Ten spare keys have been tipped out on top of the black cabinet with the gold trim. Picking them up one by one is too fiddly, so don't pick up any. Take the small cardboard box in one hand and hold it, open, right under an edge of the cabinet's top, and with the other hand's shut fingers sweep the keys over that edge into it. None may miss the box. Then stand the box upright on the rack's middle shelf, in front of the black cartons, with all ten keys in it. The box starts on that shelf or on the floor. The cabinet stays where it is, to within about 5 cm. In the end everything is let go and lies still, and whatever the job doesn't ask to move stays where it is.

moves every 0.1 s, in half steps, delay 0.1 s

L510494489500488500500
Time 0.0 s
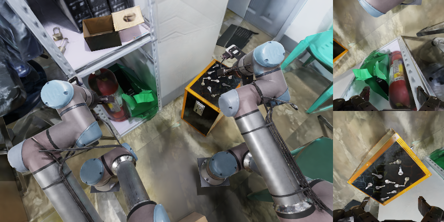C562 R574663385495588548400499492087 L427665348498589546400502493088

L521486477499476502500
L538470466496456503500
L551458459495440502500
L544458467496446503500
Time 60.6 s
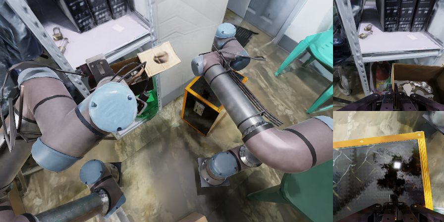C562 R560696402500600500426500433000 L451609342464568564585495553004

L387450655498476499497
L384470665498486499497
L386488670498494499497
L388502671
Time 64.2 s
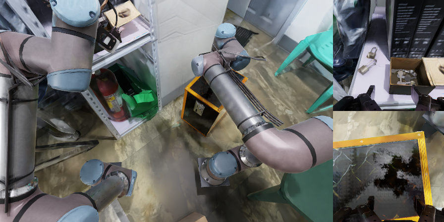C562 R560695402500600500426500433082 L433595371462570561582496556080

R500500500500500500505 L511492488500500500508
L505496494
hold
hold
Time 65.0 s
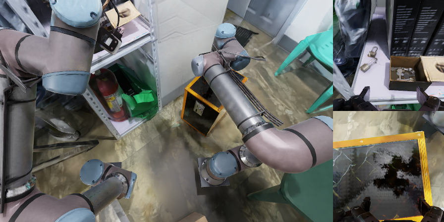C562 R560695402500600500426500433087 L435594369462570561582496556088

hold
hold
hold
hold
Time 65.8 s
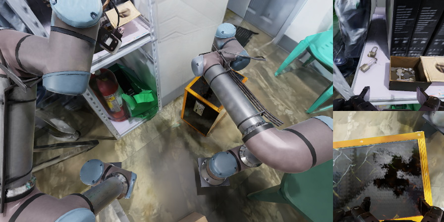C562 R560695402500600500426500433087 L435594369462570561583496556088

done
